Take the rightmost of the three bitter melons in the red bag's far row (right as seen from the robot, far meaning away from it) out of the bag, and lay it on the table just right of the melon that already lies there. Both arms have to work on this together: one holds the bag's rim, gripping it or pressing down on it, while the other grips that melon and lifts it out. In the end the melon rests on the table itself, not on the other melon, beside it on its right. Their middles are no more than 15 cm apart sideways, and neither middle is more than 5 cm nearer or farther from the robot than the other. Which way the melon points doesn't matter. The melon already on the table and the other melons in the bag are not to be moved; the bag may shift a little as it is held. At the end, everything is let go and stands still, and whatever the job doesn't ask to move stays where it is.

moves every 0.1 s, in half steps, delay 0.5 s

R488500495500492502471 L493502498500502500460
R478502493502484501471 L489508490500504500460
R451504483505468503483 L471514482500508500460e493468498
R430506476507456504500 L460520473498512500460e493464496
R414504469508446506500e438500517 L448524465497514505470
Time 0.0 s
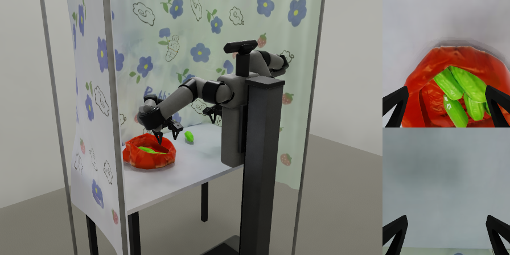C520 R539672729501600498436502577090e614585726 L471673670502600499424501435089e463613586

R408504469508442508500e432496516 L450522471501514504485
R405500474511440510500 L464532472498512500500
R403500472511440510500 L477538473496510499500
R409506464510442506500 L490526486500508498500
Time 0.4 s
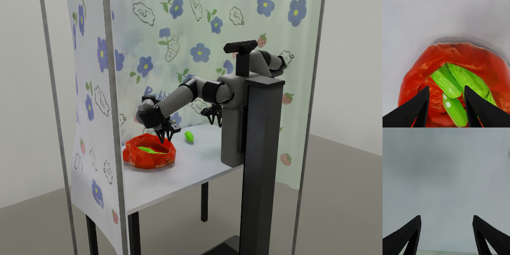C520 R531672726500600501423499563060e609586727 L466675668502600500421502438025e463611586

R411508464510442506500 L498520492
R411506464510442506500 L502514493
R410506466510442506500 L504510493
R408506469508442506500 L505506495
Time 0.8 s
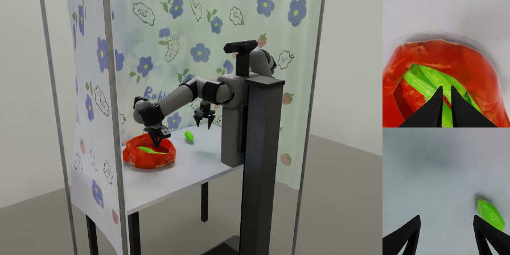C520 R512673720492600505404491527060e596587730 L456679663498600500416499445009e463610585

R406504467508442508500 L507506494
R408508467508442508500 L507506494
R406510461508442508500 L507506494
R406510461508442508500 L505504495
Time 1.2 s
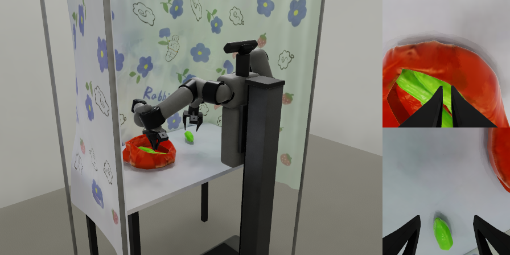C520 R495675712486599507402487486060e583591731 L455681663499600501416500446009e463613586

R407514457506442507500 L503504495e498490500
R410518458506442507500 Le496488501
R412518458506444507500
R424518459505452505500 L495494503
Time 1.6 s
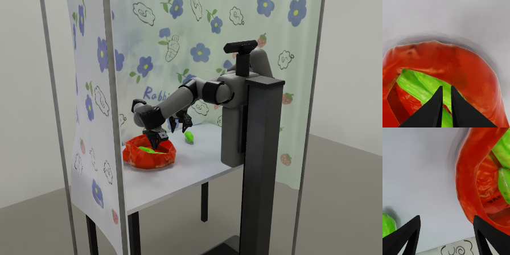C520 R474675706478597506419485443060e566595729 L455681663499600501416500446009e463613585

R435518460503460505500 L497496503
R456514470500476502500
R473512480498492500500
R487508489
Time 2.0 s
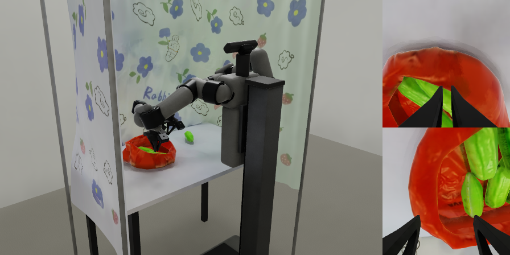C520 R459678701473596502444486418060e552598723 L457682662500600500415500447009e463612585

R497508495
R502506500
R502506501
R504506501
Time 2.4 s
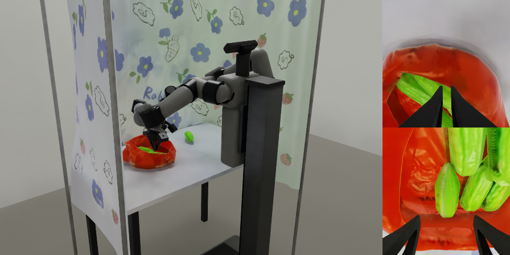C520 R448680696470596499460487409060e541600716 L456682662500600501415500447009e463612585

R504506501
R502504501
hold
hold
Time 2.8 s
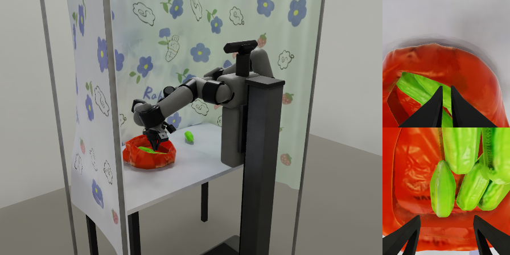C520 R448680695470595499460487409060e540601715 L456681662499600501416500446009e463611585

hold
hold
L500504502
L502512501
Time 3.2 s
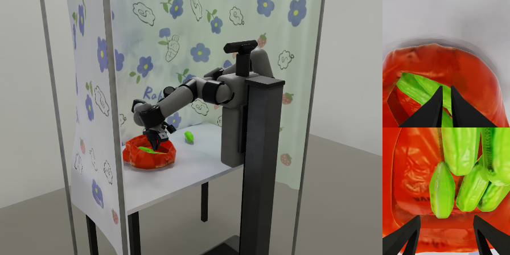C520 R448680695470596499460486409060e540601715 L456682662500600501416500447009e463612585

L502516501
L504518501
L506520499
L506518499
L504516499
L504510499
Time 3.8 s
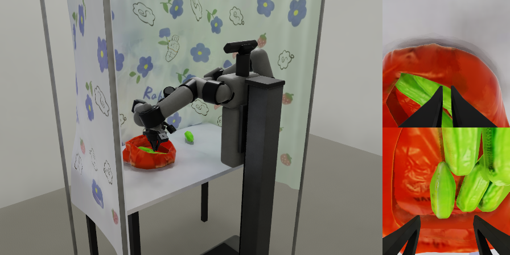C520 R448680695470596499460486409060e540601715 L456682663499600501415499447009e463612586

L501510496
L503512495
L503512495
L505512495e498496500
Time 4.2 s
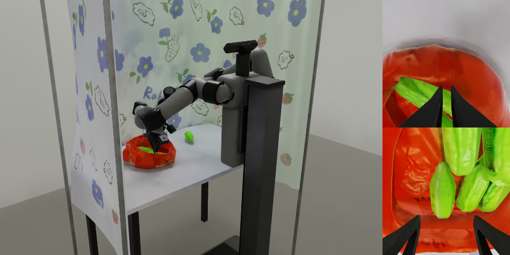C520 R448680695470596499460486409060e540601715 L456685663499600501415500447009e464615586

L503510495e498494500
L503506495
L503504495
L503506495
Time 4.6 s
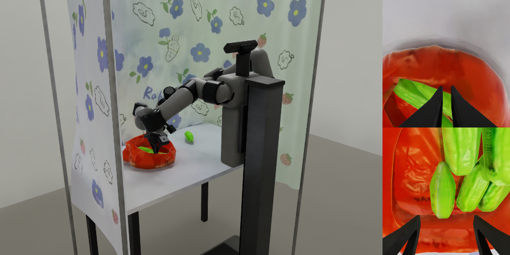C520 R448680695470596499460486409060e540601715 L456686663499600501416499446009e464615586

L501506496
L503506495
L503506497
L503506497
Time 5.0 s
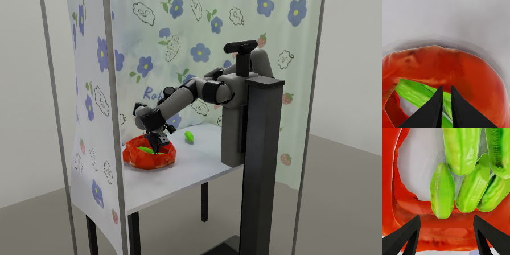C520 R448680695470596499460486409060e540601715 L456686663499600501415500447009e464615586

L503504497
R497512505 L503504497
R494524508 L503504497
R486550510500498500500 L503502497
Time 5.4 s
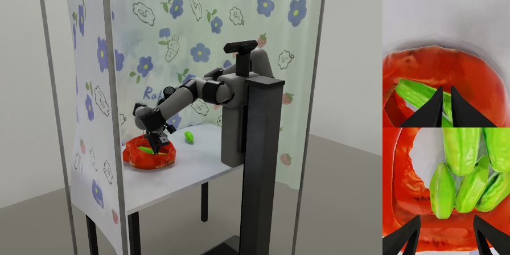C520 R448680695470596499460486409060e539601715 L456686663499600501415500447009e464615586

R478568503500494500500 L503502497
R478568493
R479558482
R481538480
R485526481
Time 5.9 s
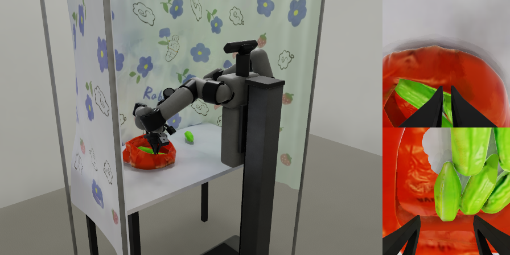C520 R446685699470595499460487409060e537603712 L456686663499600501415500447009e464615586

R488520486498500500494
R491518490498500500494
R496510491498500500488 L502500500
R498502492498498500488
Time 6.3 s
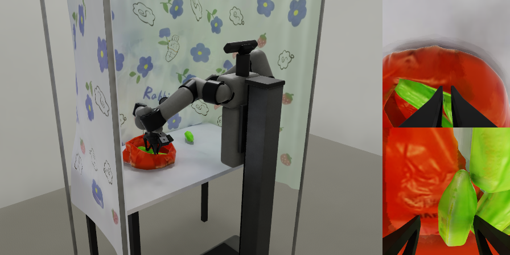C520 R443698699471596499462488409060e531608704 L456686663499600501415500447009e464615586

R497496495500498500488
R497496495500500500488
R495498495500500500494
R496498499500500500494
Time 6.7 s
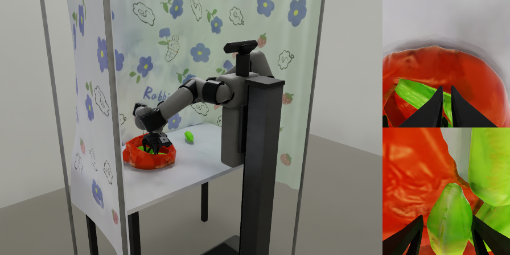C520 R442702699471596499461487409050e528609700 L456686663499600501415500447009e464615586

R497498497500500500494 L500498500
R499498496500500500504
hold
hold
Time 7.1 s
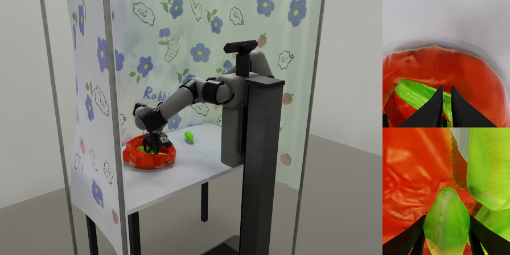C520 R442702698471596498461487409046e527609699 L456687663499600501415500447009e464615586

hold
hold
hold
R502492501
